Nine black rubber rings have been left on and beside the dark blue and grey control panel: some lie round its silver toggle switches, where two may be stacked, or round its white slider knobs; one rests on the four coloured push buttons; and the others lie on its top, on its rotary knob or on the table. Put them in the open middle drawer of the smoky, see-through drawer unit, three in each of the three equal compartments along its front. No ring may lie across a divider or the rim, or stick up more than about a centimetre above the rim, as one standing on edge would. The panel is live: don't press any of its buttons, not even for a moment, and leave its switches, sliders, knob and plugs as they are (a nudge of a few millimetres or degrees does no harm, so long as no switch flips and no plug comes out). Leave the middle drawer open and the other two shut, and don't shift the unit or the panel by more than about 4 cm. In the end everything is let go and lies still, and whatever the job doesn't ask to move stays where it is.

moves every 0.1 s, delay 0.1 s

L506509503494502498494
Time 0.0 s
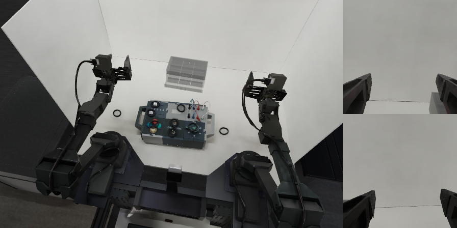C556 R589653399510504599599503490068 L450646422514495599599500486068

L513518506489504497494
L520526508484506495500
L522527509481507495500
L522526508481506495500
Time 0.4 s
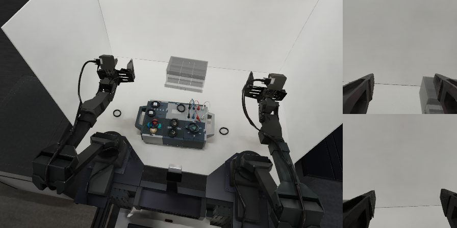C556 R589653399510504599599503490068 L454654423519509598598493482062

L522527506480506496500
L522526504481505496500
L522527502480504497500
L521527500480503497500
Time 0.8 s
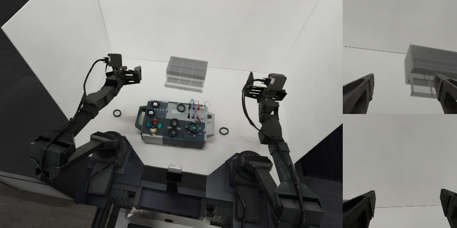C556 R589653399510504599599503490068 L462666425526533591596482479062

L520527498480503498500
L519527495481502500500
L519526493481502501500
L518526492481502503500
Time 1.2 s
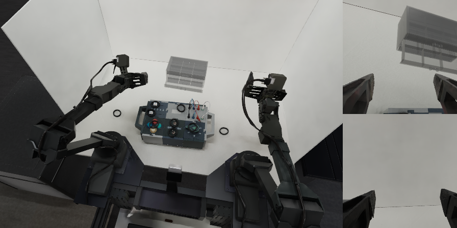C556 R589653399510504599599503490068 L469678423530555578595473483062

L516525491481501503500
L514525489481500503500
L514524487481499504500
L512523485481498505500
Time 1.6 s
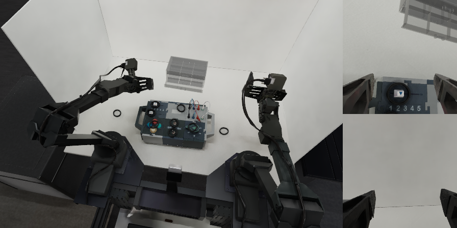C556 R589653399510504599599503490068 L474690419528574561596472491062

L511522484482498506500
L508522483483498508500
L507520483483497508500
L505510490490498506500
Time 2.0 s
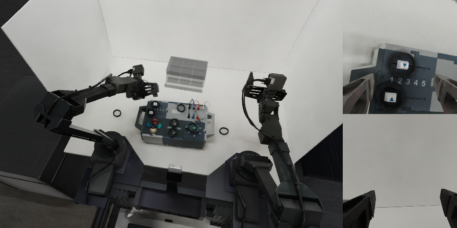C556 R589653399510504599599503490068 L477702412519589541598479501062

L504507491492498506500
L503506491492498506500
L503507490492498506500
L502503494495499504500
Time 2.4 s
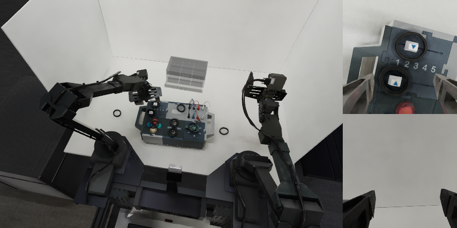C556 R589653399510504599599503490068 L477707407510595529599487508062

L502501496496499504500
L501501496497499504500
L501501496497499504500
L502500497497500504500
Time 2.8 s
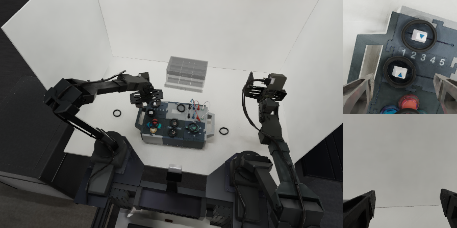C556 R589653399510504599599503490068 L477710404504598522599494511062

L502500497497499504500
L502499497498499504500
L502498498
L502497501
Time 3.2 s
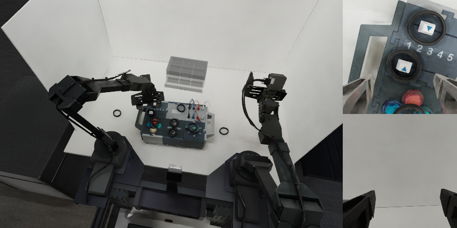C556 R589653399510504599599503490068 L477712402498599517599500513062

L502496503
L502495503
L502495503
L502495503
L502494503
L502495503
L502495503
L502495503
L502495503
L502495503
L502495503
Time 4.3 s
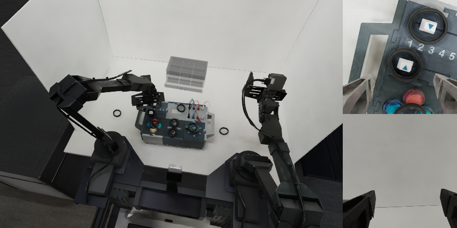C556 R589653399510504599599503490068 L477712402497599517599501513062

L501496502
L501498501
L501498501
L501498501
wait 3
L501509500500500500505
L501516500500500500505
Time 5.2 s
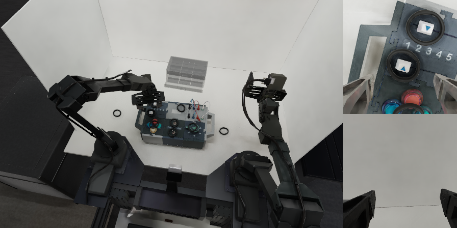C556 R589653399510504599599503490068 L477712402498598518599500513063

L500522499
L498517497
L497515496
L497515496
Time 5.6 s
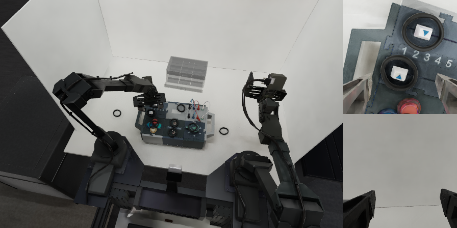C556 R589653399510504599599503490068 L479716403499598519599499513066

L496515496
L496514496
L496512495
L496512495
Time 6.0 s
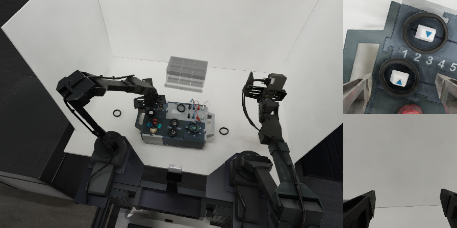C556 R589653399510504599599503490068 L479720403499598519599499513066

L496513496
L496511496
L496508496
L496506496
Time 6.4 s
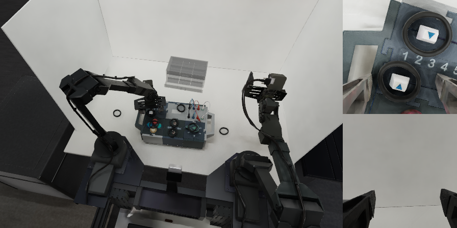C556 R589653399510504599599503490068 L479722403499598519599499512066

L495505495
L495505495
L496504495
L496504496
L496504496
L496504495
L496504496
L496504495
L496504496
L496504495
L496504495
L496504496
L496504495
L496504496
L496504496
L496504495
L496504496
L496504496
L496504496
L496504496
L496504496
L497503496
L498502498
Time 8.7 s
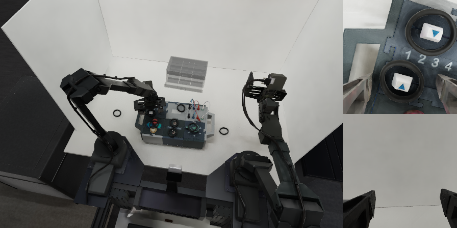C556 R589653399510504599599503490068 L478723403498598518599500513066

L499501499
hold
L499501499499500500460
L499501499499500500460
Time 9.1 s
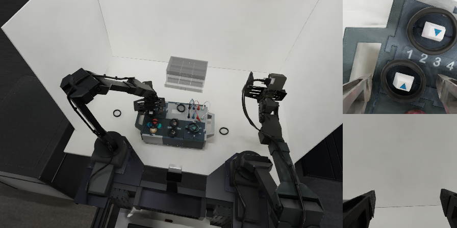C556 R589653399510504599599503490068 L478723402498598518599500513060

L499501499500500500472
L499500500500500500481
L499500500500500500481
L499500500500500500481
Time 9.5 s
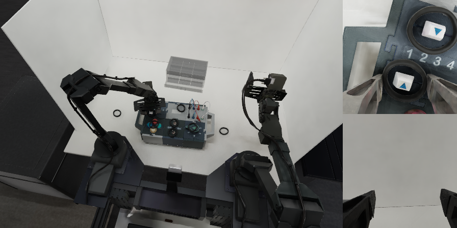C556 R589653399510504599599503490068 L478724402498598518599500512044

L503489503502500498490
L506478507503500497490
L505474507503500497490
L505475506502500498490
L503477504
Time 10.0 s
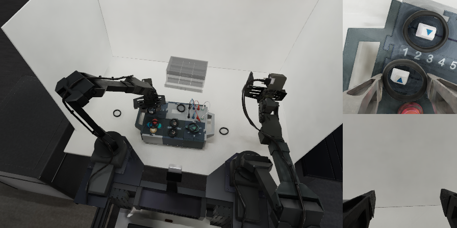C556 R589653399510504599599503490068 L479718403500598519599498513044

L502477503
L506474507
L510472512
L517475521502499498490
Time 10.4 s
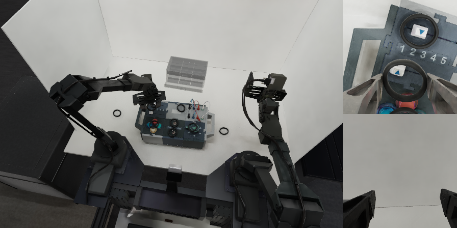C556 R589653399510504599599503490068 L479711404499598519599498513044

L523479529
L521484528
L523488530501498500490
L525491533501497500490
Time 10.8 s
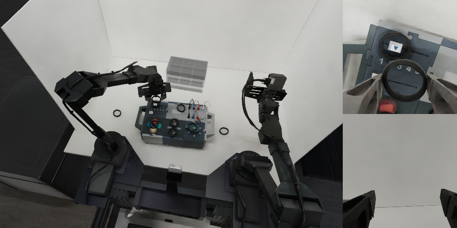C556 R589653399510504599599503490068 L486705412500598520599497513044

L526493536501497500490
L527494537501497499490
L527494538501497499490
L526496537501496499490
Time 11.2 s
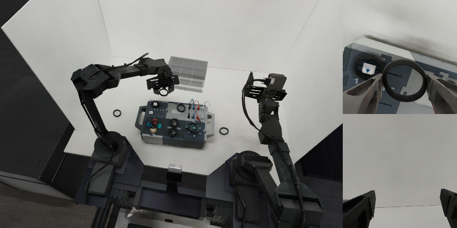C556 R589653399510504599599503490068 L495705422499598520599498515044

L525497538500495499490
L525498538500496499490
L525499538500496500490
L525500538500496500490
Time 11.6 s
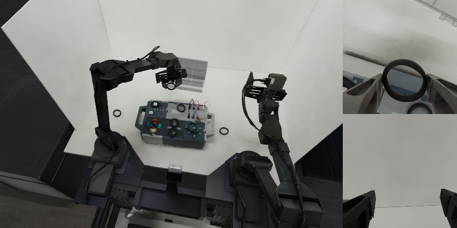C556 R589653399510504599599503490068 L504707434497598518598500518044

L525499538500495499490
L525499538500496499490
L523498536501496499490
L520496533501497498490
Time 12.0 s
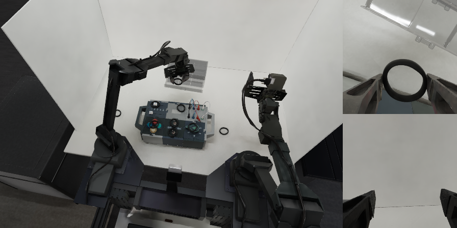C556 R589653399510504599599503490068 L513710445495599516598502522044

L516495528501497498490
L513494524501498498490
L509490519502498498490
L507490517502498498490
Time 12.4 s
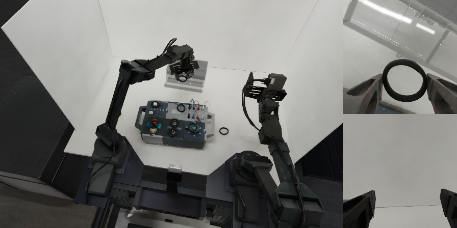C556 R589653399510504599599503490068 L519713453494599515597502524044

L506490515503499498490
L506491514503499498490
L505490513502499498490
L504490513502499498490
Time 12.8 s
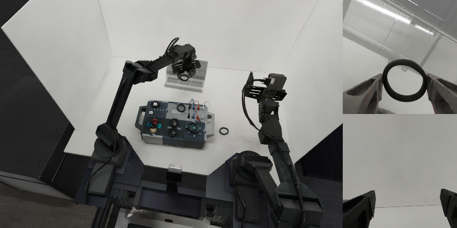C556 R589653399510504599599503490068 L521714456494599515597502524044

L504490513502499498490
L504490513503499498490
L503488511503500498490
L501487509503499498490
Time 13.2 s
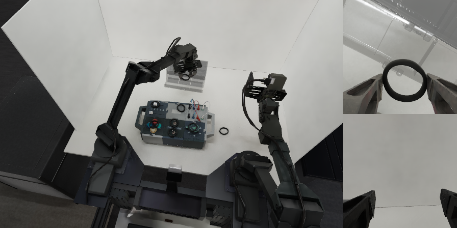C556 R589653399510504599599503490068 L523715458494599514597502525044

L500485508503499498490
L499486507502500498490
L499486507502500498490
L499487506502500498490
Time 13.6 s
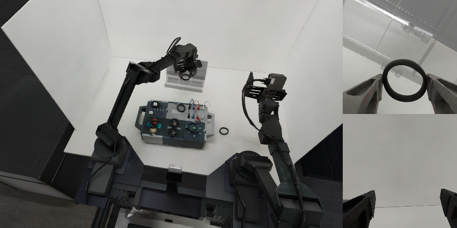C556 R589653399510504599599503490068 L523715458494599514597503525044

L499486507503499498490
L499486507503499498490
L499486507503499498490
L499486507503499498490
L499487507502500498490
L499487507502499498490
L499487507502499498490
L500486507503499497490
L499485507503499497490
L499486507503499497490
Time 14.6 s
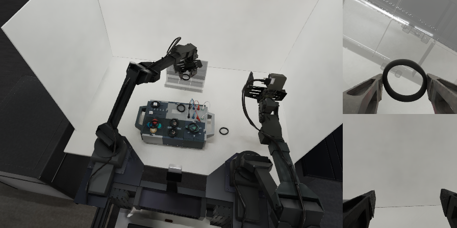C556 R589653399510504599599503490068 L523716458494599515597502525044

L498486505
L497486506
L498485506
L498485505
L498485505
L498485505
L498485505
L498485505
L498485505
L493490506
L490496506
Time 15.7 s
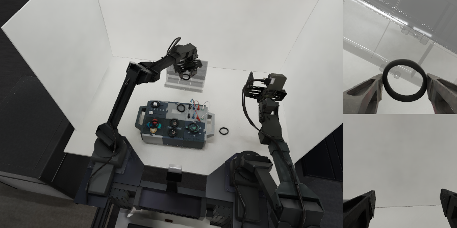C556 R589653399510504599599503490068 L523716458494599515597502525044

L492499507
L496501507
L499505506
L499509505
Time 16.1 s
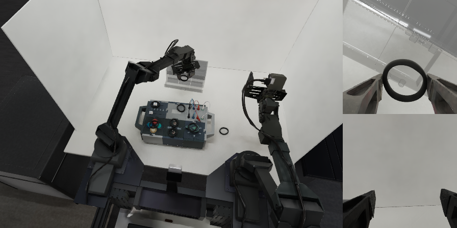C556 R589653399510504599599503490068 L521719460495599516597501526044

L498512504
L499507503
L498505504
L497505504
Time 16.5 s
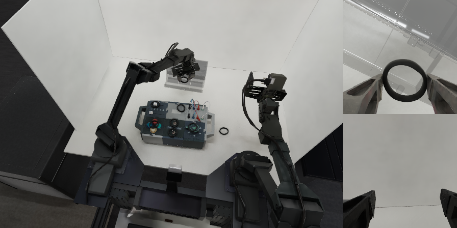C556 R589653399510504599599503490068 L522723460496599516597500525044

L498505504
L498505504
L497503504
L498503504
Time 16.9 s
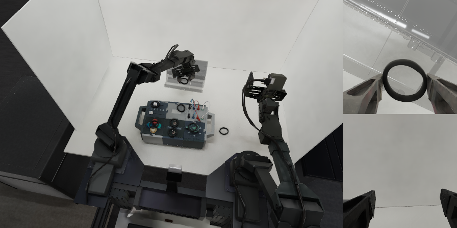C556 R589653399510504599599503490068 L522726460496599516597500525044

L498504504
L497502504
L498499503
L497497504
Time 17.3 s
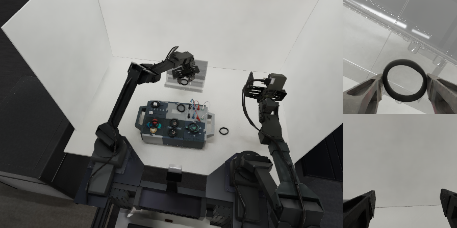C556 R589653399510504599599503490068 L522728461496599516597500525044

L497497504
L497497503
L499497502
L499496502
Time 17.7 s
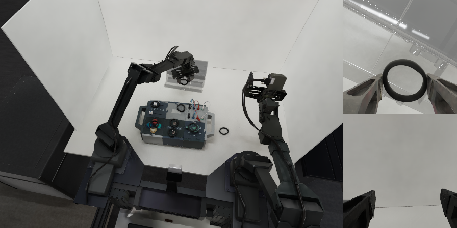C556 R589653399510504599599503490068 L521728461496599516597500525044

L499497502
L499496502
L499497502
L499496502
L499496502
L499497502
L499497502
L498497502
L499497502
L499497502
L499497502
L500497502
L500497502
L499497502
L500497502
L499497501
L500497502
L499497501
L499497501
L501501501
L503505502
L502504501
L502501501
L502498501
